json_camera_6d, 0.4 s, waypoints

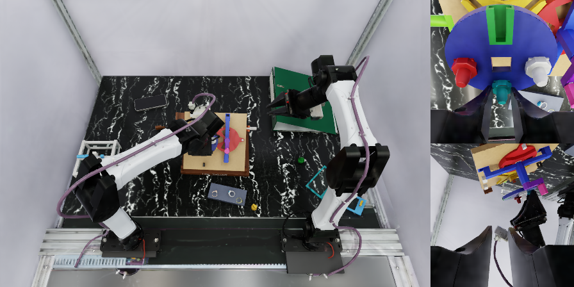R 183 -108 862, -59 27 76, 6 96 -28, 20. L -46 21 925, 5 -5 100, 100 0 -5, 24. Camera 968, -1 -51 -86
{"right": {"position": [0.183, -0.108, 0.862], "rotation": [0.802, 0.121, 0.585, 0.064, 0.956, -0.285], "gripper": 0.020}, "left": {"position": [-0.046, 0.021, 0.925], "rotation": [-0.006, -0.999, -0.046, 0.999, -0.004, -0.053], "gripper": 0.024}}

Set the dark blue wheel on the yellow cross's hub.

{"right": {"position": [0.183, -0.107, 0.862], "rotation": [0.802, 0.121, 0.585, 0.065, 0.956, -0.287], "gripper": 0.020}, "left": {"position": [-0.042, 0.017, 0.950], "rotation": [0.019, -0.997, -0.072, 0.999, 0.022, -0.037], "gripper": 0.000}}
